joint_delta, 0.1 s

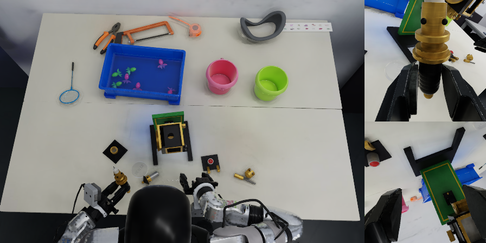R joints -29 -66 64 -56 -91 5 62, 202 -70 125, 64 29 -71, -7 94 33, 69. L joints 35 55 -10 -25 -57 -15 -25, 168 145 123, 76 -62 -22, -48 -75 46, 25. Camera 24 -32 1079, 35 0 -94, 2 -100 1

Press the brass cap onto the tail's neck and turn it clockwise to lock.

R536469484517524561536501 L500500500500500500500475
